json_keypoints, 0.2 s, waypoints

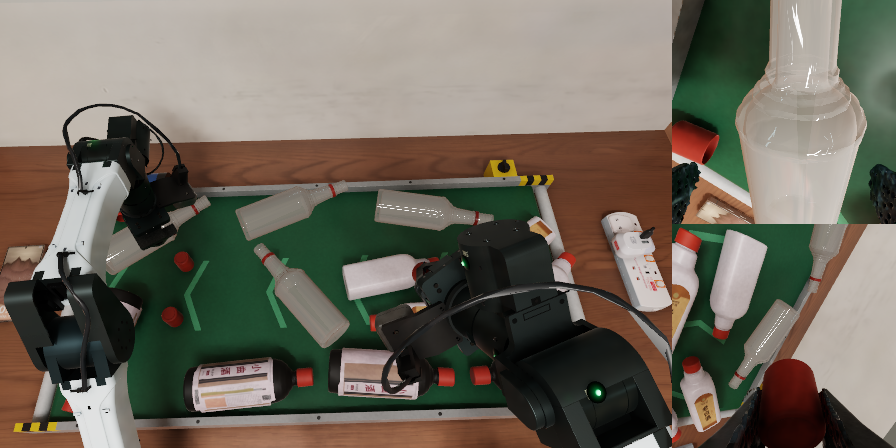R 279 -144 326, 62 23 -75, 57 52 63, 29. L 493 338 103, 11 23 -97, -80 -55 -22, 94. Camera 78 -37 843, 48 1 -88, -1 -100 -2
{"right": {"points": [204.9, -172.4, 416.4, 264.9, -156.9, 310.8, 292.9, -131.6, 341.8]}, "left": {"points": [479.5, 310.7, 218.8, 446.7, 307.1, 90.2, 538.4, 369.9, 115.5]}}

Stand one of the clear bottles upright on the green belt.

{"right": {"points": [203.8, -171.6, 416.0, 272.5, -148.6, 319.8, 283.9, -138.3, 332.5]}, "left": {"points": [478.9, 315.4, 191.9, 440.3, 310.0, 64.8, 533.5, 373.6, 85.5]}}
